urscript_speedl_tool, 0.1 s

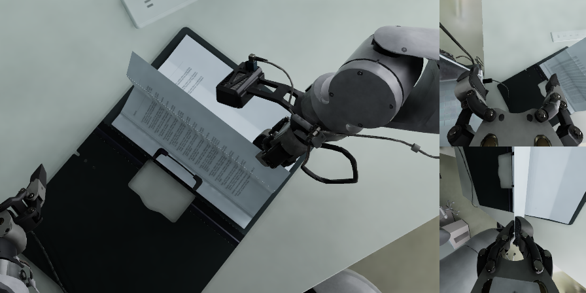R 63 767 134, -46 86 -22, 54 47 70, 1. L -297 693 85, -29 58 76, 93 -3 37, 121. Camera 929, 0 98 19, 100 0 0

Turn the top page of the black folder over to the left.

speedl(in_tool([-0.010, -0.078, 0.009, 0.04, 0.01, -0.10]), a=5) # right
rq_move(255) # right
speedl(in_tool([0.000, 0.000, 0.000, 0.00, 0.00, 0.00]), a=5) # left
rq_move(0) # left
